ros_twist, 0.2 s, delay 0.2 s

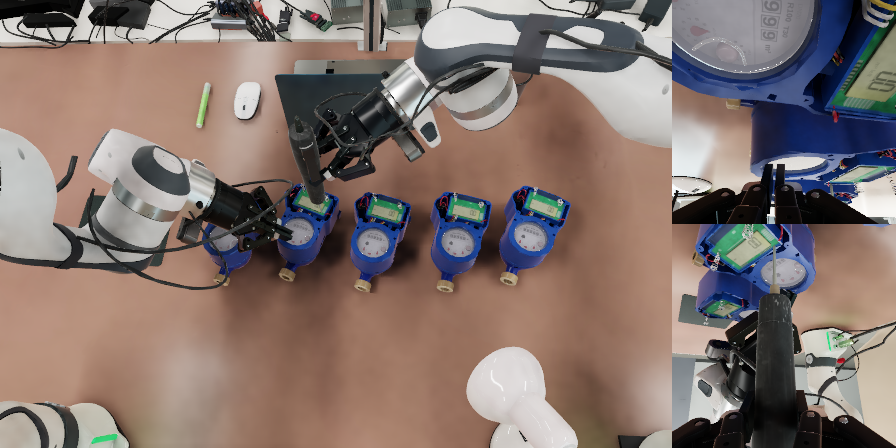R 430 103 265, -47 77 -43, -85 -52 1, 35. L 377 167 123, -7 -70 -71, 100 -9 0, 5. Camera 10 8 957, 42 7 -90, 5 -100 -5

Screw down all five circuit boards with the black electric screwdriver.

right_twist: {linear: {x: 0.002, y: -0.002, z: 0.018}, angular: {x: 0.08, y: 0.04, z: -0.01}}
right_gripper: {position: 0.018}
left_twist: {linear: {x: -0.002, y: 0.009, z: -0.019}, angular: {x: 0.00, y: 0.00, z: 0.00}}
left_gripper: {position: 0.004}
